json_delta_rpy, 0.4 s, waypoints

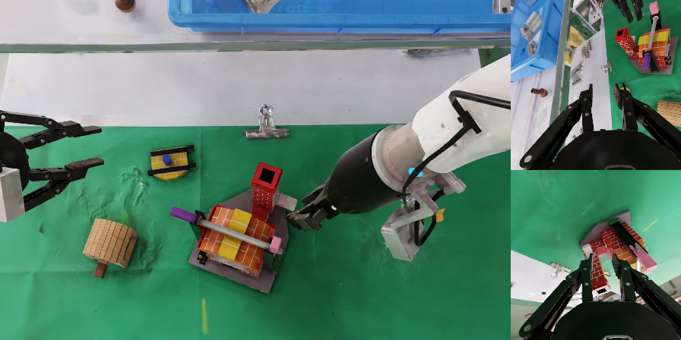R 453 -52 138, 1 36 -93, -77 60 22, 34. L 495 218 264, 44 -71 -55, -79 -1 -61, 36. Camera 249 10 891, 33 1 -94, 2 -100 0

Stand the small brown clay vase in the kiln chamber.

{"right": {"position": {"x": -37.7, "y": -13.5, "z": 5.1}, "rotation": {"roll": 14.6, "pitch": 20.0, "yaw": -22.8}, "grip": 0.35}, "left": {"position": {"x": 65.8, "y": 5.5, "z": 30.6}, "rotation": {"roll": -23.6, "pitch": 2.9, "yaw": 17.8}}}
